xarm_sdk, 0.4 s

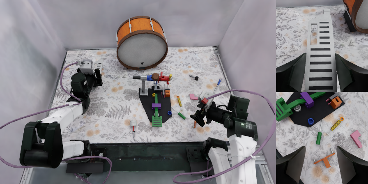R 176 -240 159, 60 61 -52, 76 -63 13, 60. L 397 275 168, 97 -7 -23, -7 -100 1, 54. Camera -126 23 853, 51 2 -86, 0 -100 -2
right.set_servo_cartesian([176.2, -240.3, 159.3, 166.2, -57.7, 62.0])
right.set_gripper_position(579)
left.set_servo_cartesian([397.3, 275.0, 167.7, 177.6, -76.8, -1.8])
left.set_gripper_position(522)

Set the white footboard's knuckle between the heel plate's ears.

right.set_servo_cartesian([176.2, -240.2, 159.4, 166.2, -57.7, 62.1])
right.set_gripper_position(580)
left.set_servo_cartesian([326.6, 279.1, 154.8, 171.1, -69.8, 4.3])
left.set_gripper_position(130)
